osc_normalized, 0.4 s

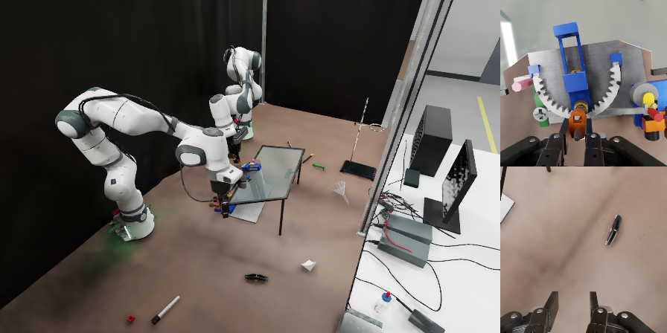R 475 -448 301, 10 -5 -99, 68 -73 11, 38. L 291 -52 247, 25 4 -97, 3 -100 -4, 20. Camera 954 -1103 1122, -39 70 -60, 88 48 0

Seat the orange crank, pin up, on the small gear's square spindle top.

[0.000, 0.000, 0.000, 0.000, 0.000, 0.000, 0.14, 0.004, 0.001, -0.012, 0.000, 0.000, 0.000, 1.00]
